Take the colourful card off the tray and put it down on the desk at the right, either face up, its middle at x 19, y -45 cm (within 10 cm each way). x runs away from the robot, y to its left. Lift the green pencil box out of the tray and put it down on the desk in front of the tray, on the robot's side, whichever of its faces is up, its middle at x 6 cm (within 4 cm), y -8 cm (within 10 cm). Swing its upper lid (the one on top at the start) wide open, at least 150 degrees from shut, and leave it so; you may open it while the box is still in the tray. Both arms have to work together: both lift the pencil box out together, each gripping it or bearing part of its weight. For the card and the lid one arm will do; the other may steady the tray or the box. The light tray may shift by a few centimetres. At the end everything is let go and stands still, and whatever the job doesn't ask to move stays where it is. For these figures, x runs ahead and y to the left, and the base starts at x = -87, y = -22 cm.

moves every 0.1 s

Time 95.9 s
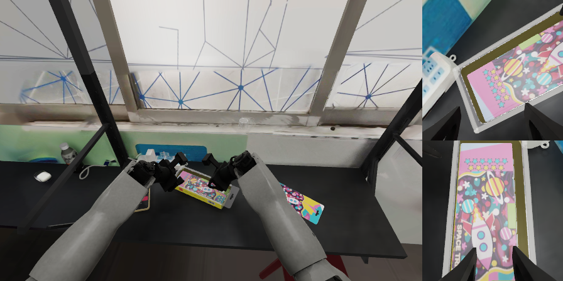C540 R496670383445579526543500590034e560640266 L465664386538572558562527426062e408633252 E500540

R499498507499499497494 L510508484503486488507
R499497507 L510508483503486488505
R499498507499500497494 L510508483503487488507
R499499506499500497500 L511508483503487488505
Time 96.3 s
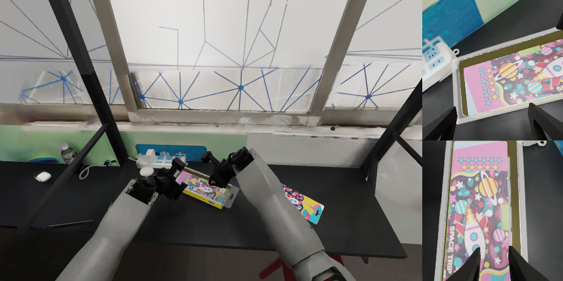C540 R496670385448582525543500590027e560637270 L466665382535562570579520442070e417643239 E500540

R497498508498499496494 L510509484503487488507
R496497510498499494500 L511509484504488488505
R494496516496499490500 L511513483504489488509
R492495520495499488500 L510516482504489488507
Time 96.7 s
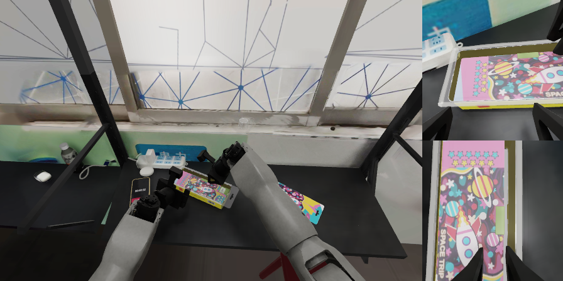C540 R495672388457588519542501591022e558631277 L468668377530552580591511459080e430650227 E500540

R491492524495499486500 L509519483504491489511
R491491525494499486500 L510520484504493489508
R494493521495499488500 L512518492505499491506
R496495516497499491500 L511516499505504494500
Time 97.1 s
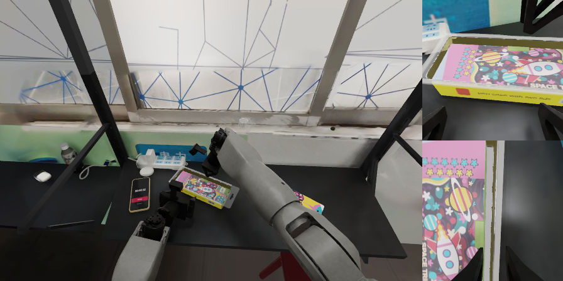C540 R492670396473596512541500591022e551618289 L472676372532542585594501465089e439654218 E500540

R498496509498499495500 L506510502503505497500
R499501504 L503503507503504499500
R501505501 L503499510503505499500
R502505501499500498500 L503500509502505499500
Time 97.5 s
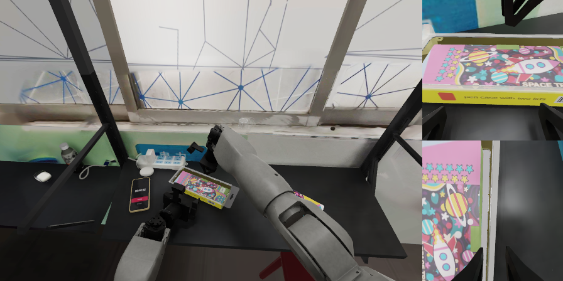C540 R492671397476597509540501592022e547613292 L475678374539538584591500458090e438654220 E500540

R501504501 L503501507502504500500
R500504502 L502500507
R498502502 L502499508
R497502501 L502497509
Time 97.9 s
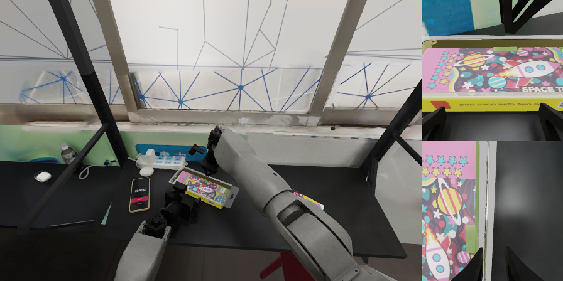C540 R493673398478597509540501592022e547612293 L476679376541537584590500456090e438653222 E500540

R499503500 L502497508
R500502500 L501497505
L501497502
L501497501
L501498501
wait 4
R498503500
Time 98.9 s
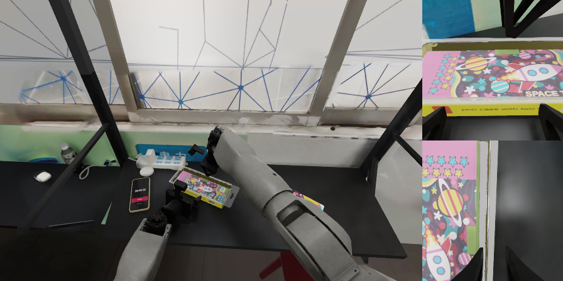C540 R493674398478597509540500592022e546612293 L476679377541537584590501456090e438653224 E500540

R497505500
R496509500
R497511500
R498512500
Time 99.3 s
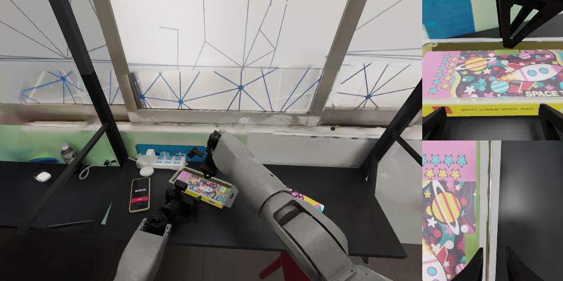C540 R492678398478597509540501592022e544612293 L477679377541537584590501456090e438653224 E500540

R499511500
R499507500
R499502500
hold
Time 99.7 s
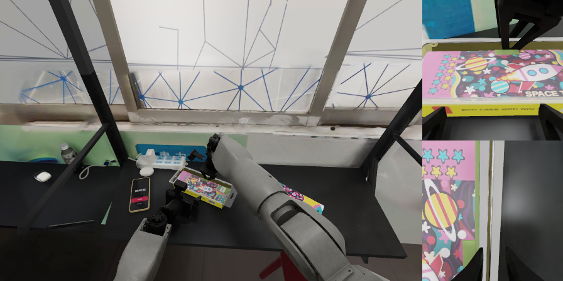C540 R492681398478597509540501592022e543612292 L477679377541537584590501456090e438653224 E500540

R498499499
R497499496
R497500495e508505498
R499502494e509506498
R499502491
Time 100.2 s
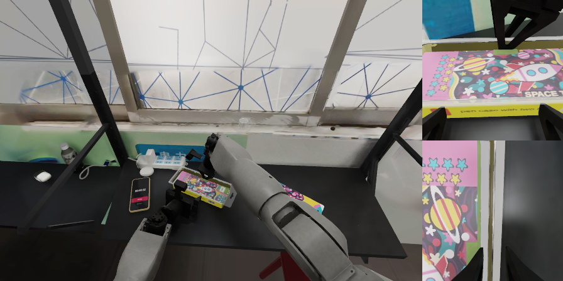C540 R490679397478597511540498592022e545613292 L477679377541537583590501456090e438653224 E500540

R498503490
R498505492
R498505493
R497504493
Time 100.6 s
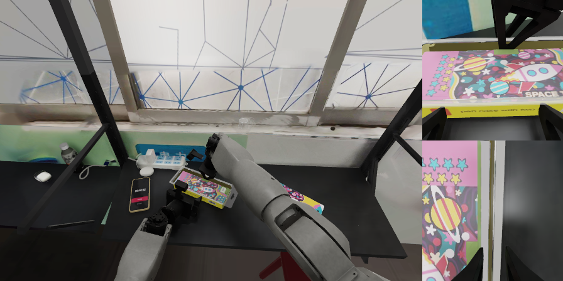C540 R491679397478597511540498591022e546614292 L477679377541537583589501455090e438653224 E500540

R498504494
R498505493
R498505493
R498504494
R497504494
R497503495
R497503495
R497500495
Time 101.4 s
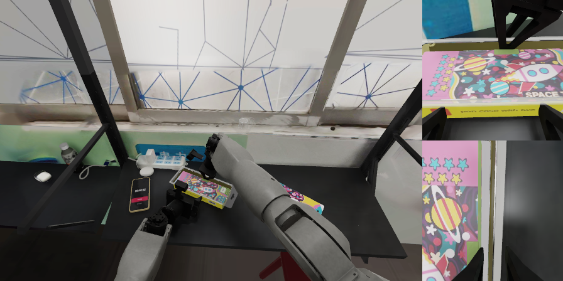C540 R491679397479597511540498591021e546614291 L477679377541537583589501455090e438653224 E500540

R497497495
R497495494
R497494494
R496492494 L498500501
